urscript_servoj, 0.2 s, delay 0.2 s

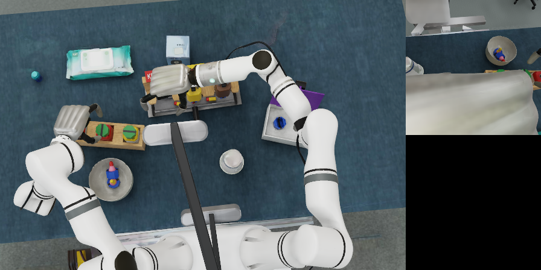R joints 78 -96 59 -32 157 60 105, 393 95 247, -67 26 -70, 23 96 13, 75, tips -22 82 134, -31 149 145, -32 81 87, -42 81 67, -56 83 54. L joints -77 -77 65 -102 47 91 -36, 385 290 161, -8 -55 -83, 99 -16 1, 54, tips -2 88 128, 12 138 147, 18 80 84, 35 78 77, 50 82 63. Camera 63 27 1569, 18 -2 -98, -11 -99 0
servoj([1.3572, -1.6703, 1.0216, -0.5544, 2.7398, 1.0549, 1.8327]) # right
rq_move(69) # right
set_thumb([-0.022, 0.082, 0.134]) # right
set_index([-0.031, 0.149, 0.145]) # right
set_middle([-0.032, 0.081, 0.087]) # right
set_ring([-0.042, 0.081, 0.067]) # right
set_little([-0.056, 0.083, 0.054]) # right
servoj([-1.3487, -1.3381, 1.1418, -1.7794, 0.8286, 1.5869, -0.6215]) # left
rq_move(122) # left
set_thumb([-0.002, 0.088, 0.128]) # left
set_index([0.012, 0.138, 0.147]) # left
set_middle([0.018, 0.080, 0.084]) # left
set_ring([0.035, 0.078, 0.077]) # left
set_little([0.050, 0.082, 0.063]) # left

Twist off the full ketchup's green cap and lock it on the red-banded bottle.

rq_move(57) # right
set_thumb([-0.022, 0.083, 0.133]) # right
servoj([-1.3494, -1.3448, 1.1538, -1.7606, 0.8526, 1.5863, -0.6215]) # left
rq_move(107) # left
